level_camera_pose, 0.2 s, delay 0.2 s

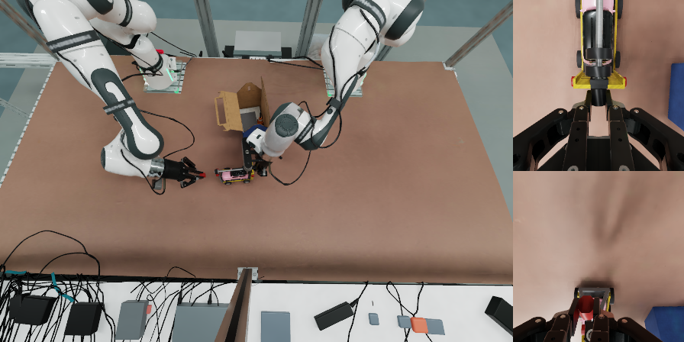R -246 844 263, 64 76 7, -10 -1 99, 20. L 7 829 295, -24 97 -1, -12 -1 99, 20. Camera 932, 1 95 32, 100 -1 0
R439711316564576507490499599020 L502707324476597499488499599020

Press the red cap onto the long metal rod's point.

R442709318564576506491500600000 L502707324476597499488498599000
